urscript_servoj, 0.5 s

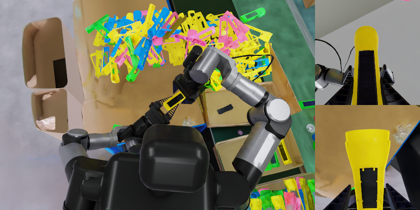R joints -88 -53 58 -93 -100 88 20, 380 -69 274, -1 19 -98, -74 -66 -12, 56. L joints -37 36 -80 -88 59 -61 -60, 362 -49 266, 58 -70 42, 73 67 12, 41. Camera 12 13 1231, 32 1 -95, 6 -100 1
servoj([-1.5413, -0.9241, 1.0082, -1.6272, -1.7421, 1.5376, 0.3409]) # right
rq_move(117) # right
servoj([-0.6398, 0.6353, -1.3938, -1.5388, 1.0240, -1.0717, -1.0411]) # left
rq_move(154) # left

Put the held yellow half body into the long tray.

rq_move(175) # right
rq_move(179) # left
